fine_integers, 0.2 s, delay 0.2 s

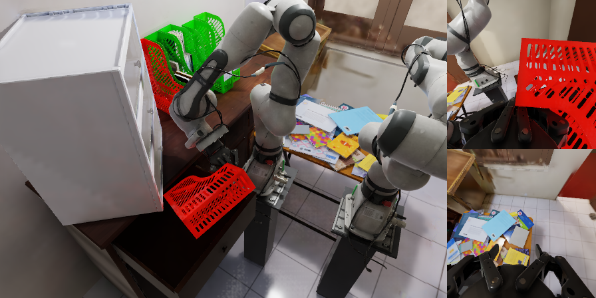R 349 -270 384, 46 3 -89, 1 -100 -3, 89. L -251 238 234, -25 -85 -46, -92 36 -17, 4. Camera -854 -80 1047, 61 37 -70, 48 -87 -4
34910,-26954,38397,-30252,5,-7378,8917,-25133,23796,23399,11293,-18610,8951,370

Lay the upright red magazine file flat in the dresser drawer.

34910,-26957,38399,-30252,6,-7378,8920,-25031,26924,18613,12263,-19449,8526,5
